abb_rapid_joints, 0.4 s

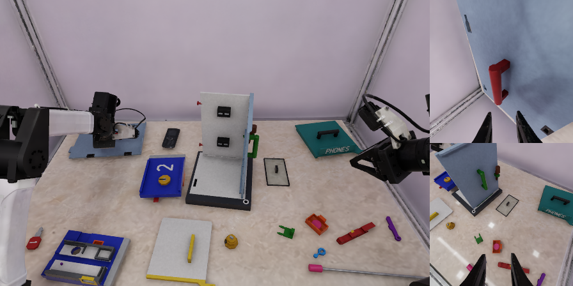R joints 14 49 60 -54 -14 -14, 236 -297 266, 62 42 -67, 56 -83 1, 29. L joints -8 132 97 -14 -23 81, 586 382 60, 65 31 -69, -72 -4 -69, 29. Camera -174 19 664, 76 -2 -65, -2 -100 0
T_ROB_R: MoveAbsJ [14.3,49.1,59.8,-53.5,-14.5,-14.3], vmax, fine, tool0;
T_ROB_R: g_MoveTo 28.6;
T_ROB_L: MoveAbsJ [-8.0,131.5,97.0,-14.1,-23.4,80.5], vmax, fine, tool0;
T_ROB_L: g_MoveTo 28.7;

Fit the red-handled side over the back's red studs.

T_ROB_R: g_MoveTo 29.2;
T_ROB_L: MoveAbsJ [-7.3,133.8,99.5,-12.9,-22.5,81.3], vmax, fine, tool0;
T_ROB_L: g_MoveTo 29.6;
